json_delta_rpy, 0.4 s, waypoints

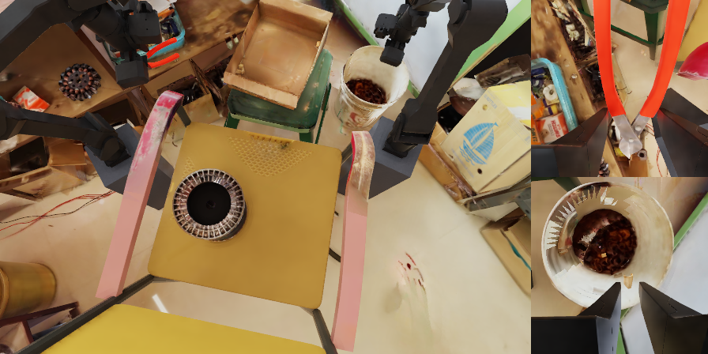R 350 -446 31, 16 -2 -99, 90 -40 16, 14. L 158 248 279, 17 -15 -97, -98 -13 -15, 35. Camera -294 -11 903, 25 -1 -97, -3 -100 0

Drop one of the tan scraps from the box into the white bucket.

{"right": {"position": {"x": -0.4, "y": 0.7, "z": 0.0}, "rotation": {"roll": -0.1, "pitch": 0.1, "yaw": 0.1}, "grip": 0.36}, "left": {"position": {"x": -0.1, "y": 0.0, "z": -0.1}, "grip": 0.00}}
